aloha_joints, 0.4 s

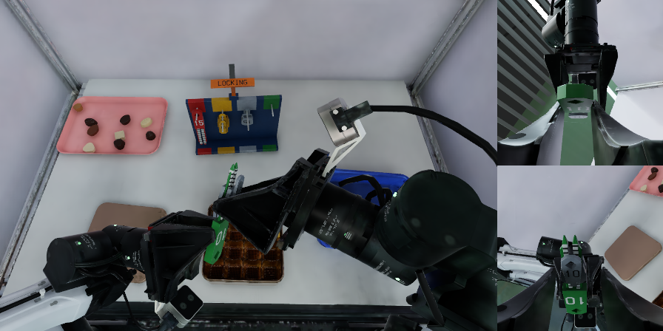R joints 56 56 67 -14 -3 44, 166 -7 422, 52 85 -5, 60 -41 -69, 40. L joints -45 67 23 80 53 104, 129 22 380, -21 -91 36, 61 -41 -67, 26. Camera 27 -23 737, 49 1 -87, 1 -100 0
[-0.787, 1.171, 0.398, 1.390, 0.925, 1.810, 0.28, 0.971, 0.972, 1.162, -0.250, -0.045, 0.759, 0.44]

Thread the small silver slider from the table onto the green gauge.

[-0.788, 1.173, 0.396, 1.385, 0.927, 1.810, 0.00, 0.970, 0.974, 1.168, -0.240, -0.046, 0.755, 0.44]
